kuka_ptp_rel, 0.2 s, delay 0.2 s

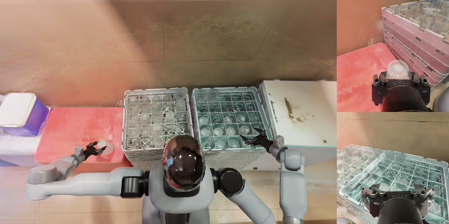R joints -135 49 110 123 55 -29 -50, 299 -430 885, 74 34 -58, 42 -91 -1, 101. L joints 58 13 35 -90 -79 -29 28, 330 509 654, 62 -40 -68, -53 -85 1, 65. Camera -115 50 1942, 47 -1 -88, -4 -100 -1

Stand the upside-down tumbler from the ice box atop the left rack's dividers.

L: PTP_REL {A1 -1.79, A2 4.29, A3 -4.75, A4 -0.69, A5 -1.91, A6 4.71, A7 6.44}
L: GRIP(23.9)
